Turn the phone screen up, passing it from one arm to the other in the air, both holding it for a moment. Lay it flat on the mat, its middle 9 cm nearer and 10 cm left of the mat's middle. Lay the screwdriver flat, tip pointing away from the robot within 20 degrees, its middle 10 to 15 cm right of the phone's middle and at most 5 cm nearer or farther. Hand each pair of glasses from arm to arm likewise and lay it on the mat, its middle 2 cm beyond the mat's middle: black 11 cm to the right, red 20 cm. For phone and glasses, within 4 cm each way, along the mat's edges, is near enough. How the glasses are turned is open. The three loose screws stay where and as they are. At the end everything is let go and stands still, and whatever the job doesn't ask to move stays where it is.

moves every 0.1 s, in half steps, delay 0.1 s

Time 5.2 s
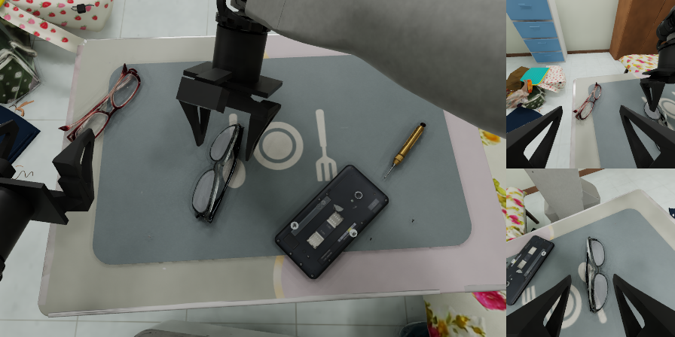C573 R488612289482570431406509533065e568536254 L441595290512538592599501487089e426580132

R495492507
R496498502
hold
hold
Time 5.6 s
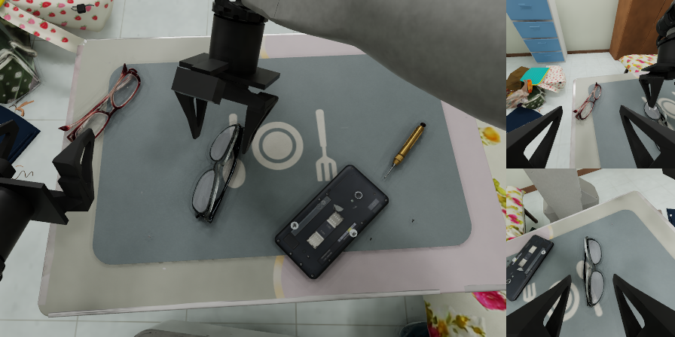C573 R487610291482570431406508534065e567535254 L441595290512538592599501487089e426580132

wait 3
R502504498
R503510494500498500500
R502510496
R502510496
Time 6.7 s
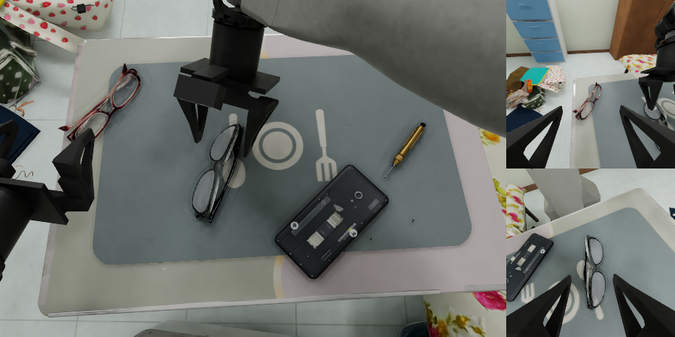C573 R488612290483571431406509532065e567536254 L441595290512538592599501487089e426580132

R500514498
R498516498
R498516498
R498514498
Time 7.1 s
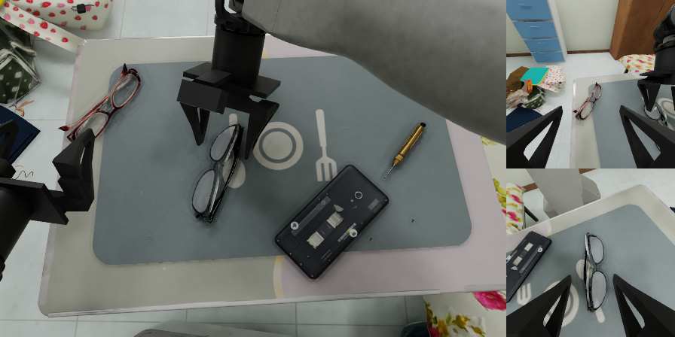C573 R488615290483571431406509533065e566537254 L441595290512538592599501487089e426580132

R498516496
R498518496
R498514496
R498512496
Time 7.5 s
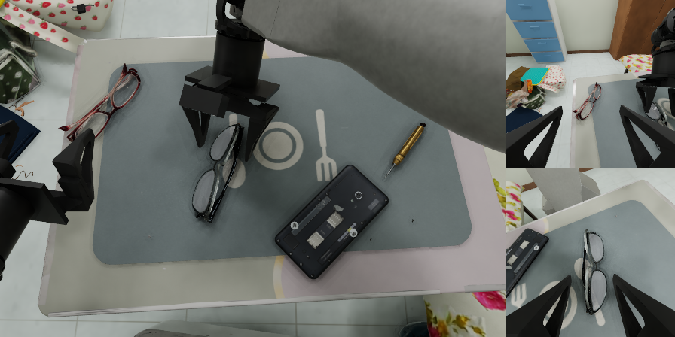C573 R488617290483571431406509533065e565538253 L441595290512538592599501487089e426580132

R498512498
R500512498
R500514498
R498514498
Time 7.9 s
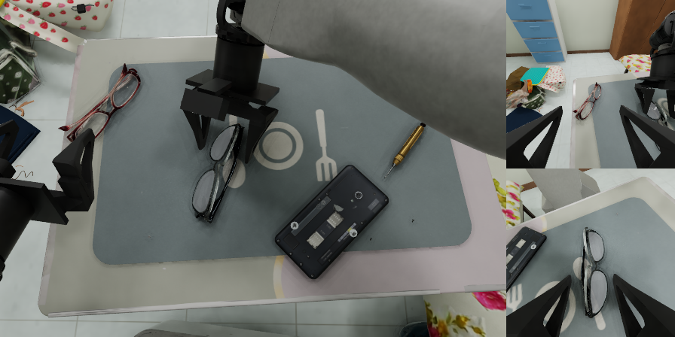C573 R488619290483571431406509533065e564539253 L441595290512538592599501487089e426580132

R498514498
R498512496
R498512496
R498514498
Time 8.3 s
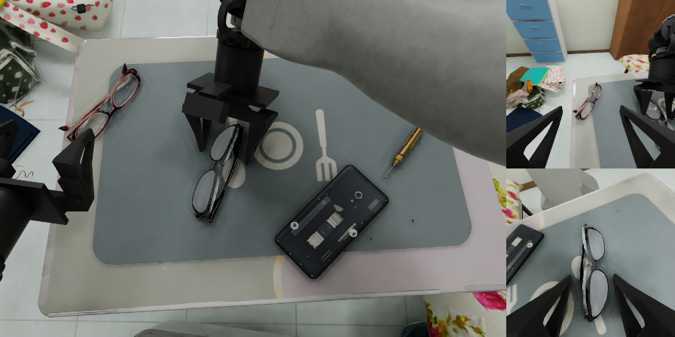C573 R488621290483571431406509532065e563539253 L441595290512538592599501487089e426580132

R498516498
R500500500
R500500500500500500500
hold
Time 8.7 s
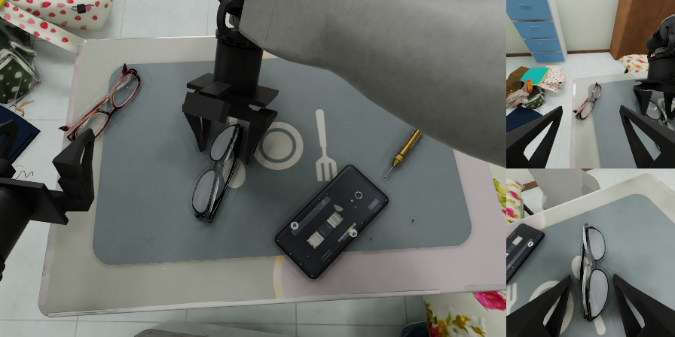C573 R488621290484570431405509531065e562540253 L441595290512538592599501487089e426580132

hold
R500502500500500500495
R500502500500500500495
R502502500500500500490
R502502500500500500490
R500500500500500500490
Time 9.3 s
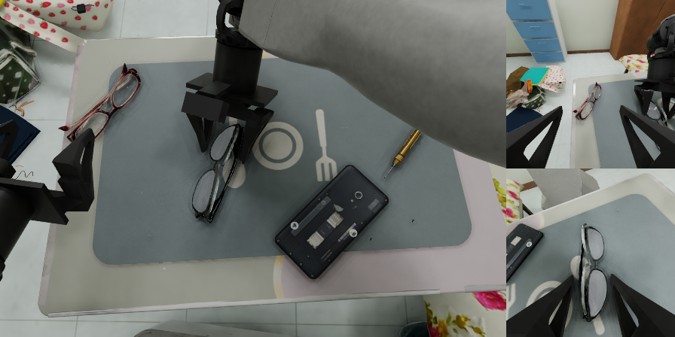C573 R488621290483570431406509532054e562540253 L441595290512538592599501487089e426580132

R500500500500500500490
R502500500500500500490
R500500500500500500490
R500500498500500500490
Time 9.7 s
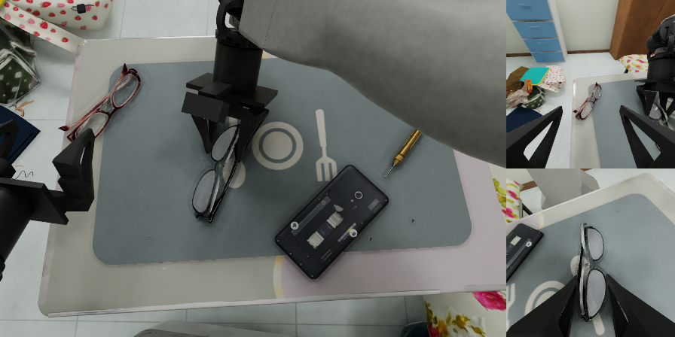C573 R488621290483570431406509532043e562540253 L441595290512538592599501487089e426580132

R500500498500500500490
R500500500500500500505
hold
hold
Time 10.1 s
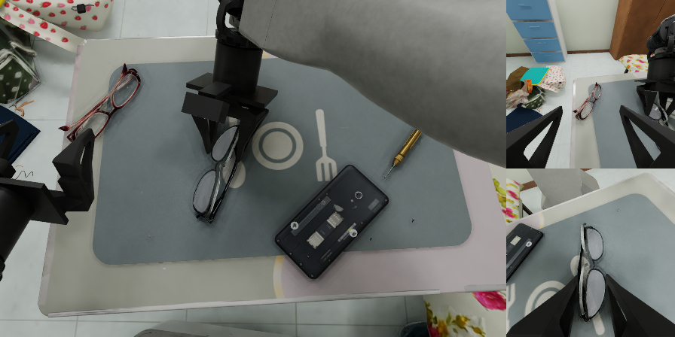C573 R488621290483570431406509532042e562540253 L441595290512538592599501487089e426580132

hold
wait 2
R500476500 L508500503498508500483
R500454500 L517500504496516500483
R504434502500508500500 L529500507494526503492
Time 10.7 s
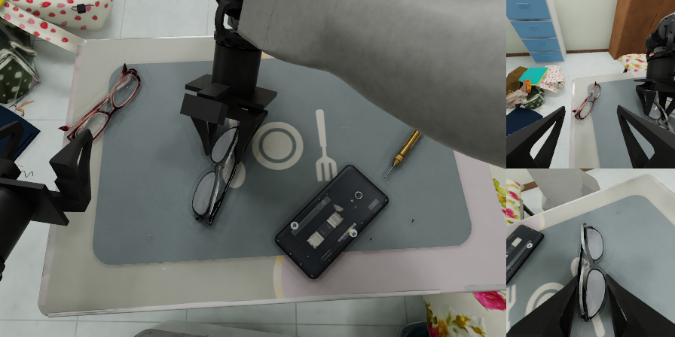C573 R487620289484570430405509531042e563539253 L442595290515539591599501484075e425580133

R512422513502518502500 L535496510492534503500
R522440516502530502500 L542496511492538503500
R530464513500538500500 L536496514493538505500
R533482506498540500500 L538500512493538507500
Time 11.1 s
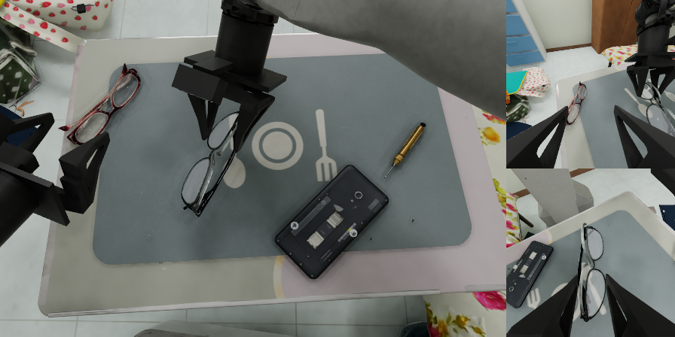C573 R488608290477571433409509541042e572534253 L448595291532543584593500464071e414581138

R534496500498538500500 L538498514493538507500
R530498500500540502500 L538498514493538507500
R527496503500540502500 L536498514493536509500
R529496503498540500500e561516455 L536498514495536509500
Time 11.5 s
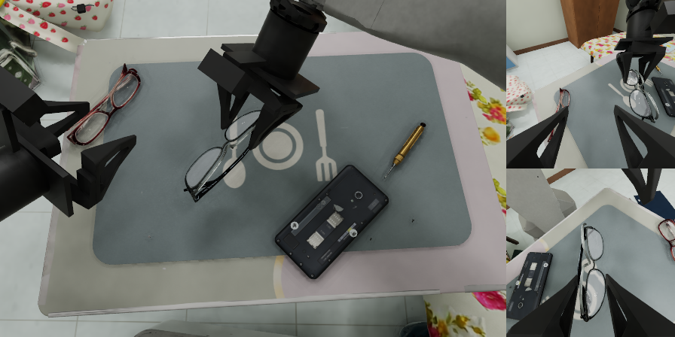C573 R494606292457571444427508567042e587534247 L458595292554550568578500438071e398580152

R529496503498540500500e557518451 L536496514495538509500
R528502499498538502500 L534496516495538509500
R532506496498538500500 L532496518497536510500
R530500500498540500500 L532494518497536510500
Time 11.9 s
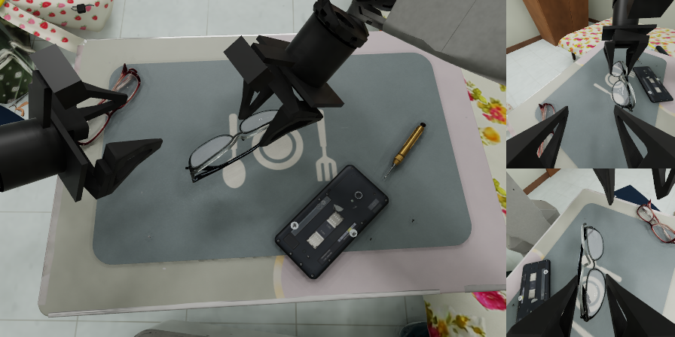C573 R498606293443571459448508585042e598536238 L467596293567556548559499419071e386578169

R529494503498540500500 L534494516497538510500
R527494503498538502500 L531494521499536510500
R526498501498538502500 L529492523501534510500
R528500497498538500500 L529492521501532510500
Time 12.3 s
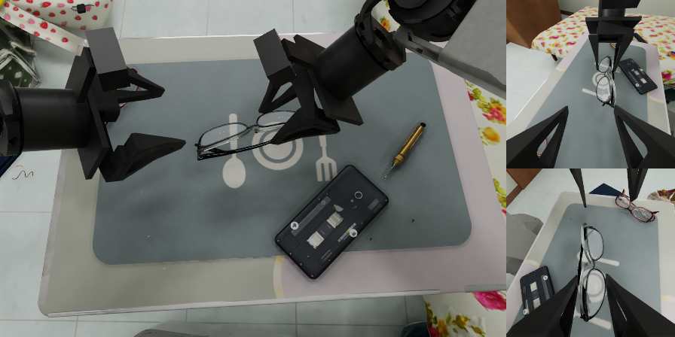C573 R503605295433571476474508596042e608536229 L475596294574561527535499406071e380574187

R530500496498538500500 L530492519501532510500
R528498499498536500500e534516444 L527492521501530510500
R524498499498534500500e528518446 L525492521501528508500
R517504494498526502500 L525492521503526508500
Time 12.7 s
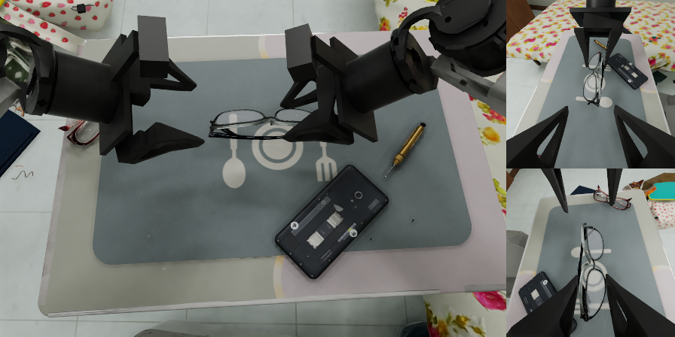C573 R509604297430571495501507600042e615538220 L482596295575566509512499401071e379571203

R511506489498518502500 L524494517503524508500
R505502495498510500500 L524498513503520506500
R502496500 L522498514502516504500
R498494502 L513500511500510502500
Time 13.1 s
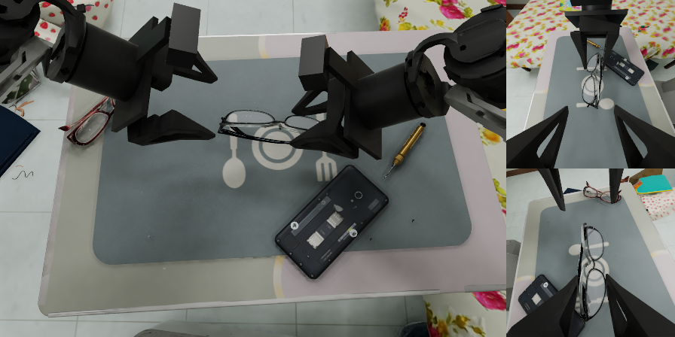C573 R511606295430571502512509599042e618540214 L486596297572570497496500400071e381568213

R498492504 L517502504500508502500
R498492502 L514504502500506502500
R498492504 L514506502500506502500
R498494502 L514506502
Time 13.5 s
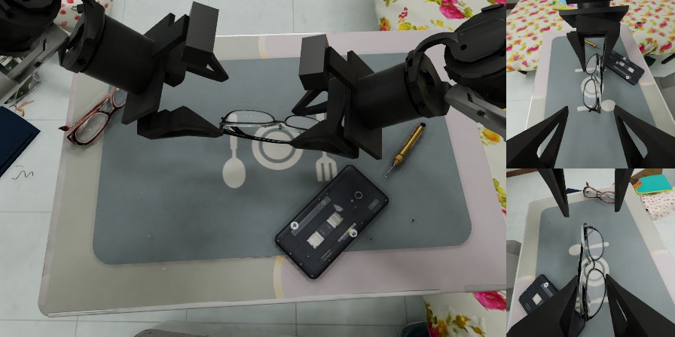C573 R511606295429571502512509599042e618540214 L489597298570571494491500400071e383568217

R498498502 L512508503500504500500
L514508500
L508506499
L504500502
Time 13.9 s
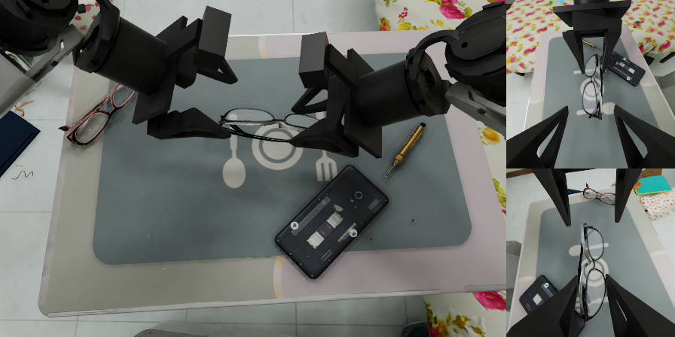C573 R511606295429571502512509599042e618540214 L491599298570571492489500401071e385568218

hold
hold
L510508499502502502500
L520516496
L527520493500504500500
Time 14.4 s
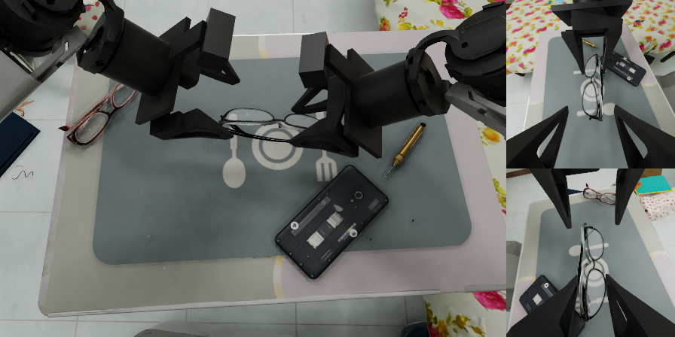C573 R511606295429571502512509599042e618540214 L492600298570571492488500401071e386569219

L527520493
L524520495
L522518499
L514512498
